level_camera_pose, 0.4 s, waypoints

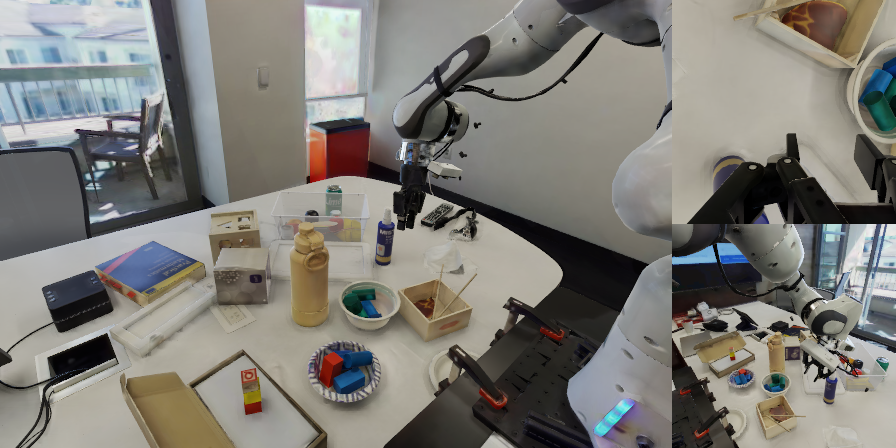R 199 460 855, -9 95 -31, -63 -29 -72, 46. Camera 648, 1 47 88, 100 -2 0
R550615464491595469437471428046

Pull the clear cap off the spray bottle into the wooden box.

R543602484499600497450497414046
